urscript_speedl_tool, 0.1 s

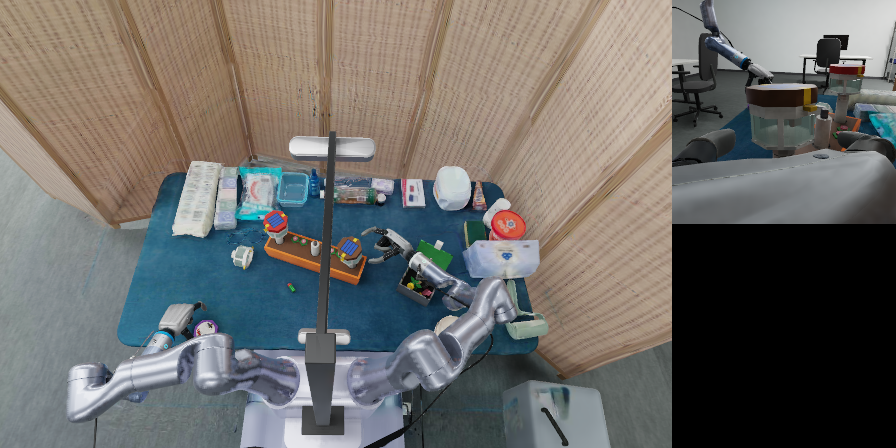R 133 1152 610, -98 0 -21, -21 -1 98, 88, tips -17 78 138, -22 154 133, -28 82 85, -45 82 78, -63 85 72. L -400 1279 393, 51 86 1, -1 -1 100, 91, tips 0 71 141, 10 154 148, 16 84 79, 34 89 74, 51 88 66. Camera 1331, 2 85 52, 100 -3 0

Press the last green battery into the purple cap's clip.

speedl(in_tool([0.000, 0.000, 0.000, 0.00, 0.00, 0.00]), a=5) # right
rq_move(26) # right
set_thumb([0.000, 0.000, 0.000]) # right
set_index([0.000, 0.000, 0.000]) # right
set_middle([0.000, 0.000, 0.000]) # right
set_ring([0.000, 0.000, 0.000]) # right
set_little([0.000, 0.000, 0.000]) # right
speedl(in_tool([0.018, -0.022, 0.005, 0.00, 0.00, 0.00]), a=5) # left
rq_move(15) # left
set_thumb([0.000, 0.000, 0.000]) # left
set_index([0.000, 0.000, 0.000]) # left
set_middle([0.000, 0.000, 0.000]) # left
set_ring([0.000, 0.000, 0.000]) # left
set_little([0.000, 0.000, 0.000]) # left
